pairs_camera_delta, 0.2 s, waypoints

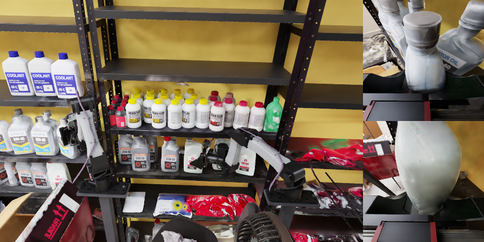R 72 235 1505, -94 -13 31, 34 -42 84, 59. L -632 85 1392, -78 -21 59, 62 -34 70, 64. Camera 986, 2 -88 -47

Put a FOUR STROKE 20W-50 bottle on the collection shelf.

R: position x=-3 y=-30 z=-9 rotation rx=+2.0 ry=-0.7 rz=+1.4 grip=-38 | L: position x=-1 y=-29 z=-12 rotation rx=+3.5 ry=-1.1 rz=+2.3 grip=-40
